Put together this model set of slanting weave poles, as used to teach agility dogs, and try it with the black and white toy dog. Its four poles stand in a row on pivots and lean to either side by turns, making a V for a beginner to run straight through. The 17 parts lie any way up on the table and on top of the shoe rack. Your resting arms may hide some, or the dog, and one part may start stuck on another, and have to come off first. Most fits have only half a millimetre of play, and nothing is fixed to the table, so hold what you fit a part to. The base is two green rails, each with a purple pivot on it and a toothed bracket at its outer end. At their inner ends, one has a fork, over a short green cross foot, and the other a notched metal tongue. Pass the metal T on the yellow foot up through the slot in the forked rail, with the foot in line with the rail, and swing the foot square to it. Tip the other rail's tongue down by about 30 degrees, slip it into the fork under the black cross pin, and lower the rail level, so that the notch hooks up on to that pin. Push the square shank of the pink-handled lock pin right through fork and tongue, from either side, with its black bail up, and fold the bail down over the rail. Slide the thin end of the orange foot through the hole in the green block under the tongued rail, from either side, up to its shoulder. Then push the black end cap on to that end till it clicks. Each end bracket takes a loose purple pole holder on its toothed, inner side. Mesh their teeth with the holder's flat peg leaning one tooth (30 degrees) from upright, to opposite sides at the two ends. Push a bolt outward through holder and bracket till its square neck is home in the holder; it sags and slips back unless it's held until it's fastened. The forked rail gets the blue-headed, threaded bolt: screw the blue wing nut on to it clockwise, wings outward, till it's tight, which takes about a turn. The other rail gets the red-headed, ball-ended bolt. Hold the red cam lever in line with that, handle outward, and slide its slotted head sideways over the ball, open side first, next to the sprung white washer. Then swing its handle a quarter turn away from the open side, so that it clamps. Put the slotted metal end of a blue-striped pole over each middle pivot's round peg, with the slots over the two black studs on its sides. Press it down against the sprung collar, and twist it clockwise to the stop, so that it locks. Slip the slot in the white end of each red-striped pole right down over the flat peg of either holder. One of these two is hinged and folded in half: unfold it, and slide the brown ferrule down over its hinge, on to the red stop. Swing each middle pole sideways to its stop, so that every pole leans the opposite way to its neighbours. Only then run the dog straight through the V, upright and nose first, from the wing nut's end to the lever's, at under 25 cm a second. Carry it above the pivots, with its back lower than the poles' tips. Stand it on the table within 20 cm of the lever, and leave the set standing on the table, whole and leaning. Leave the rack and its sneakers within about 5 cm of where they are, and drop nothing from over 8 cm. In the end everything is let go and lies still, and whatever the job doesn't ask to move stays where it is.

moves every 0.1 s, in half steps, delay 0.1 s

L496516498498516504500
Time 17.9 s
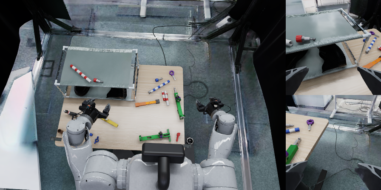C568 R590803364480559578597503522079e572763241 L442767347528557577594501465079e438754224

L492532499496532509500
L482548496494540515500
L482550496494546515500
L481556494492548514493
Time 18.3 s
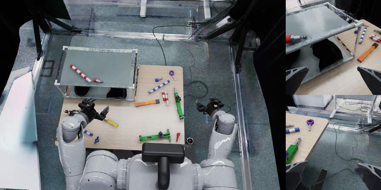C568 R590803364480559578597503522079e572763241 L441774346544562565580507440079e425749228

L480558496492550514493
L482560496491554516488
L481562498491556516492
L479562497493558516489
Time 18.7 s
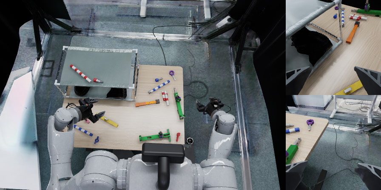C568 R590803364480559578597503522079e572763241 L438786345558570542549511414065e410742240

L479564497493558516492
L481560498493554516489e454450589
L483554499491550516493e466454588
L480552496491546516491
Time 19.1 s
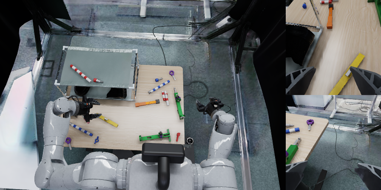C568 R590803364480559578597503522079e572763241 L434797344561578514510510401052e403735257

L484550497494544515494
L488544501494542513493
L490540502495542511500e514492574
L489538504495540511500e513486569
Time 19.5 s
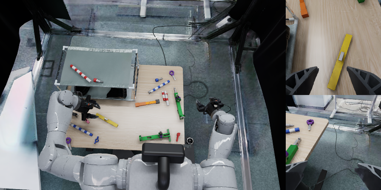C568 R590803364480559578597503522079e572763241 L432807343555583492477506403043e405734272

L483540499494538513500
L489534500496532509500
L491526500497526507500
L494514499498514505500
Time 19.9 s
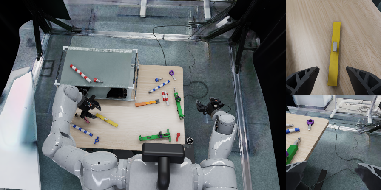C568 R590803364480559578597503522079e572763241 L428814343545587478455501411043e407732282

L500506500
hold
hold
hold
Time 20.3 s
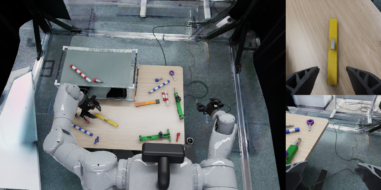C568 R590803364480559578597503522079e572763241 L429814343544587477453500412043e408732284

hold
L505520498
L509536493500502500500
L513538490
L510532491e501492512
L509524493e497486512
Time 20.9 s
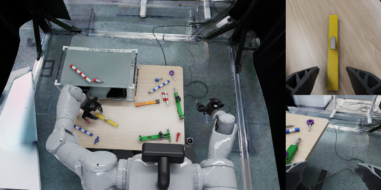C568 R590803364480559578597503522079e572763241 L432821343545587477453501412043e410733285

L500520489
L503514493
L504512495
L504512495
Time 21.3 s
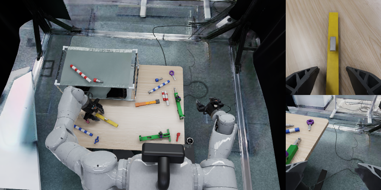C568 R590803364480559578597503522079e572763241 L432824342543587477452500412043e409732286

L504512495e498488510
L505510493e495486511
L499510493
L502506496
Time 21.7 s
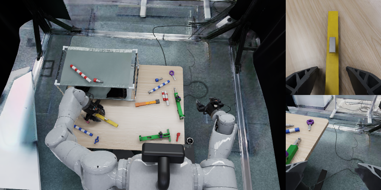C568 R590803364480559578597503522079e572763241 L433826341543587477452500412043e409731287

hold
hold
hold
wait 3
L500500500500502500466
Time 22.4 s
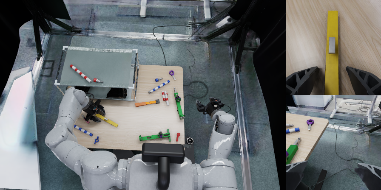C568 R590803364480559578597503522079e572763241 L433826341544587477452500412043e409731287

L500500500500502500466
L500500500500500500479
L500500500500500500490
L500498500500500500490
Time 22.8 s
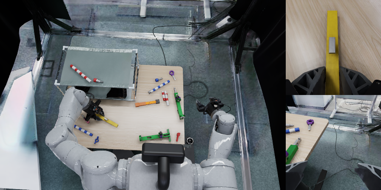C568 R590803364480559578597503522079e572763241 L433826341543587476452500412020e408730286

L500498500500500500490
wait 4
L500476500
L500452500
L509446504501494498490
L521452503501486498490
L536478498501478498490
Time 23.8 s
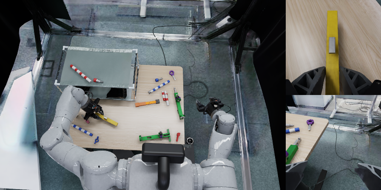C568 R590803364480559578597503522079e572763241 L435817341545587478457499410020e404727283

L547500497501472498490e478482475
L550512491501472498490e483488479
L538512488499476502490
L533510490498480499490
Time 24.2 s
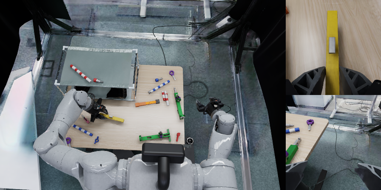C568 R590803364480559578597503522079e572763241 L443818340548587488476500403020e401725279

L519504495499490497490
L513502499501492498490
L514502502500490500490
L518502499500490500490
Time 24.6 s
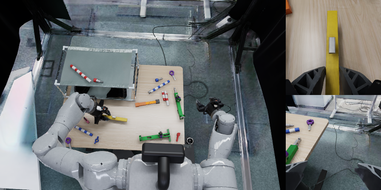C568 R590803364480559578597503522079e572763241 L446819339549587491484499401020e400725277

L515502500501492498490
L513502501501492498490
L511502500500492500490
L513500501500492500490
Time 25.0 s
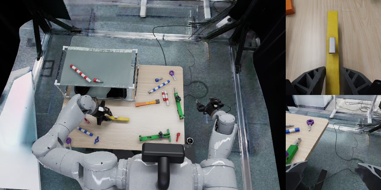C568 R590803364480559578597503522079e572763241 L449820339550587494490499401020e400725276

L511500500501494498490
L506500501
hold
L503498503
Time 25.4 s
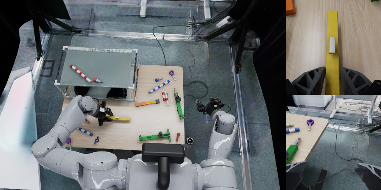C568 R590803364480559578597503522079e572763241 L450820339550586496492500400020e400725275

L503498503
L501498503
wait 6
L502510501
L502518501
L500520500
L497518497499498502490
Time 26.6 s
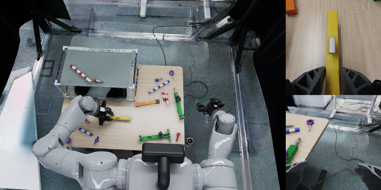C568 R590803364480559578597503522079e572763241 L451822340551586496493500400020e400726275

L499516497
L499516497
L499516497
L499514497
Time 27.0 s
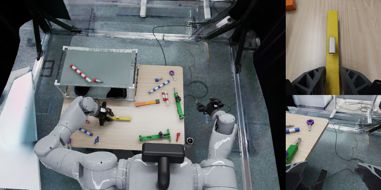C568 R590803364480559578597503522079e572763241 L451825340550586497494500400020e401727276

L499512497
L500508496
L500506496
L499504497
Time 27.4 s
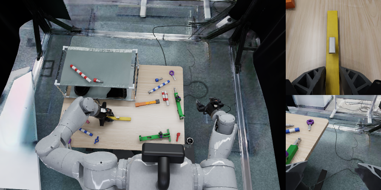C568 R590803364480559578597503522079e572763241 L451826340550586497494500400020e402728276

L499504497
L499502497
L499502497
L499502497
L499502497
L499502497
L499502497
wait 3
L500500500502500501516
L500500500502500501516
L501502498500500500512
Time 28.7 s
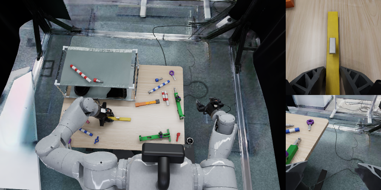C568 R590803364480559578597503522079e572763241 L451826340550587497493501400033e402728276

hold
hold
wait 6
R468480512496486494500
R435462524490472487500
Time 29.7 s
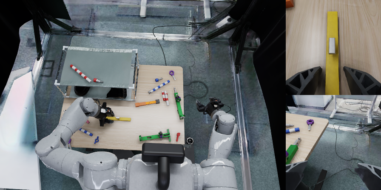C568 R588803364479561576597503525079e574762242 L451826340550587497494500400034e402728276

R423450527494468484492
R427458516496470485492
R449476506496478489494
R448482495494478489492
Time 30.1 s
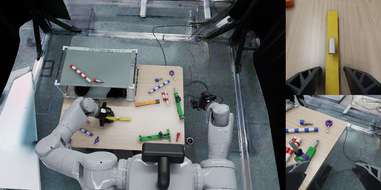C568 R574795367470567568590496544072e580761246 L451826340550587497494500400034e402728276

R439486480493474486493
R446486483496478489500
R451494477494480489493
R444498469492478488493
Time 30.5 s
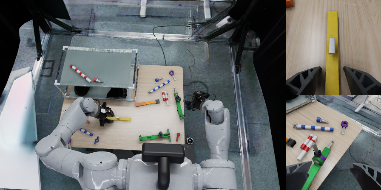C568 R564794363466573560582491557063e585760248 L451826340550587497494500400034e402728276

R444496469496478489500e508496501
R445498467496478489493e505498502
R440500463494476489494
R444500464493478491500
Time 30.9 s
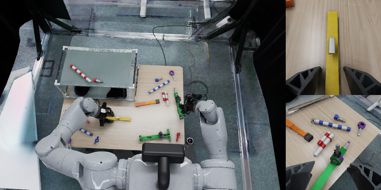C568 R552794356463578551571488570053e588759248 L451826340550587497494500400034e402728276

R445496465494478489494
R442498462492476488494
R445498465494476489500e501500518
R446498468494476489495e496502520
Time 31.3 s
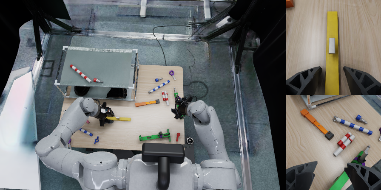C568 R542794348463584540558487580048e591757251 L451826340550587497494500400034e402728276

R435498463493476491500
R445496467495478491500
R451502463496476489500
R449508458495474487500
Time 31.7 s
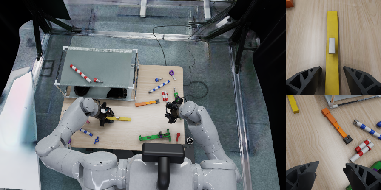C568 R531794341463588530543487589044e591757256 L451826340550587497494500400034e402728276

R453508462494478489500
R458512462494478489500
R456518455494476489500
R462518457493478491500
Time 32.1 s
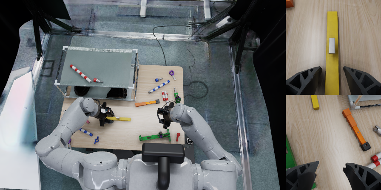C568 R521797332466592520527489596044e592755262 L451826340550587497494500400034e402728276

R466524457494478489500
R466528453495476487500
R468526453494478489500
R467528455493480491500
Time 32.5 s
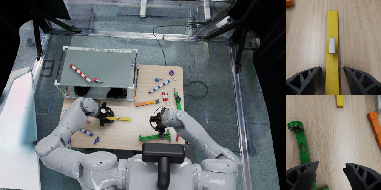C568 R515802322471595511511492599044e591755266 L451826340550587497493500400034e402728276

R470530454493478491500
R470528454493478491500e491494531
R483516475496488494500e499492528
R488514482498490495500
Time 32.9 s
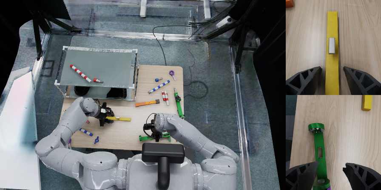C568 R509807314475597503498496600044e589754270 L451826340550587497493500400034e402728276

R489516480499490493500
R486516477496490494500
R486510483497492497500
R490508487499492497500
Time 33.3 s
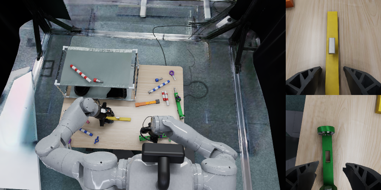C568 R507810311479598500492498600044e588754273 L451826340550587497493500400034e402728276

R492508488499494497500e500492520
R494508489497494497500e501490522
R496508494500494496500
R495508491500494496500
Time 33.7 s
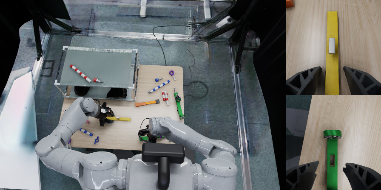C568 R506811308481598498488499599044e587753275 L451826340550587497493500400034e402728276

R495506491
R497502497
hold
hold
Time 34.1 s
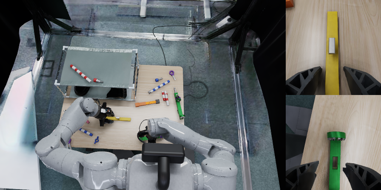C568 R505812307482598498486500599044e586753276 L451826340550587497493500400034e402728276

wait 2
R489520504
R482536505
R484538502
R488532497
R490526498
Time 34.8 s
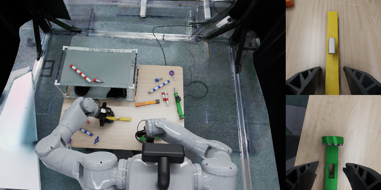C568 R502819309482598499486499599044e583755275 L451826340550587497493500400034e402728276

R493524497
R494518499
R496516498
R496514498
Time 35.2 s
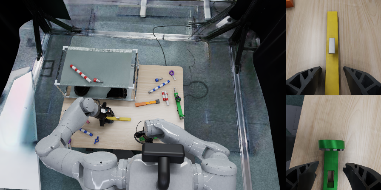C568 R501822309482598498486499599044e581756273 L451826340550587497493500400034e402728276

R497516497
R495516496
R497510497
R499504497
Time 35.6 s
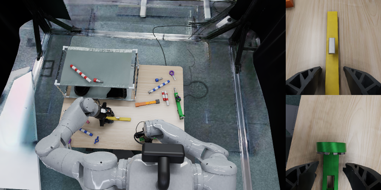C568 R501825308482598498486499599044e580757272 L451826340550587497493500400034e402728276

hold
hold
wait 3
R500500500498500499465
R500500500498500499465
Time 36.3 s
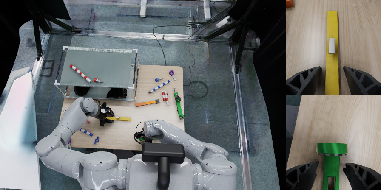C568 R501825308482598497486500599031e580757272 L451826340550587497493500400034e402728276

R499498502500500500478
R499498502500500500488
R499498502500500500488
R499498502500500500488
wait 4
L487476501
L473454501
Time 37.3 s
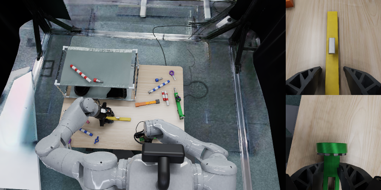C568 R501825308482598497486500599022e580757273 L450825339550587496493500400035e401726275

L457444508
L453446508
L442456507
L435464509
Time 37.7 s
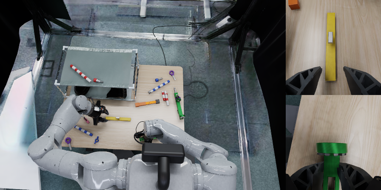C568 R501825308482598497486500599022e580757273 L441815339550586496493500400035e397721273

L430470511
L454480510
L455482509
L445476506
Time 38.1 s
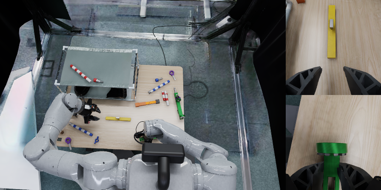C568 R501825308482598497486500599022e580757273 L430811340550586496492500400035e395717272

L431472509
L454480510
L464484508
L466484507
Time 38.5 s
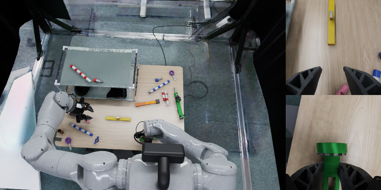C568 R501825308482598497486500599022e580757273 L420808341550587496493500400035e395716273

L466484507
L471486507
L478488506
L482490505
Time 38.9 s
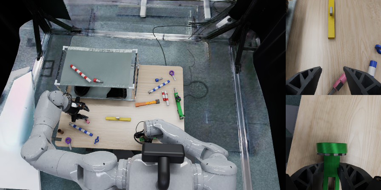C568 R501825308482598497486500599022e580757273 L414806341550587496493500400035e395715273

L485492504
L487492505
L489492506
L489492504
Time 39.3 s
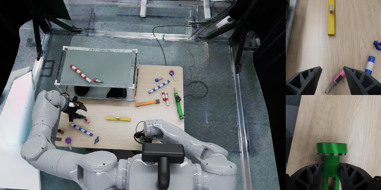C568 R501825308482598497486500599022e580757273 L411805341550587496493500400035e395715273

L491492505
L494494504
L498494505
L500496504
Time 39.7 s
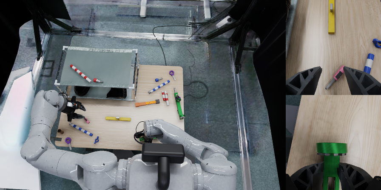C568 R501825308482598497486500599022e580757273 L410804341550587496493500400035e395715273

L500496504
L500496504
L501496503
L501496503
L501496503
L501496503
L501496503
L501498503
hold
R500476500
R500450500
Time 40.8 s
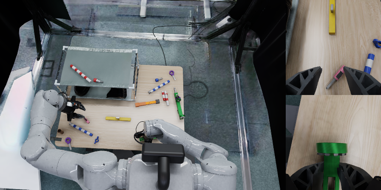C568 R501824307482598496486502599022e580756274 L410804342550587497493500400035e395715273

R487442514502502501490
R476448525
R454470535503504503490
R442490542503506503490
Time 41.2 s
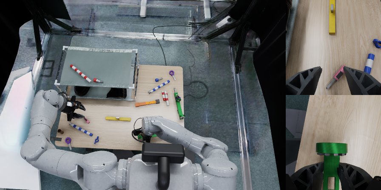C568 R495814311481598497488500599022e577755279 L410804342550587497493500400035e395715273

R444500539501508503490
R442498542501508503490
R440498543500508504490
R440498542500508504490
